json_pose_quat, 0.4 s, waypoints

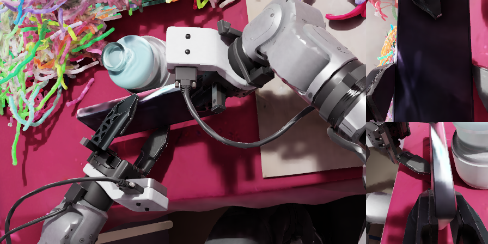R 231 76 65, -26 84 -48, 93 8 -36, 13. L 216 140 65, 79 -55 -27, -35 -4 -94, 77. Camera 128 -212 721, 10 42 -90, -7 -90 -43
{"right": {"position": [0.231, 0.076, 0.065], "rotation": [0.465, -0.643, -0.570, -0.212], "gripper": 0.013}, "left": {"position": [0.216, 0.140, 0.065], "rotation": [0.215, -0.450, 0.658, -0.565], "gripper": 0.077}}

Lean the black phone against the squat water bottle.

{"right": {"gripper": 0.000}, "left": {"position": [0.215, 0.138, 0.064], "rotation": [0.211, -0.448, 0.661, -0.564], "gripper": 0.062}}
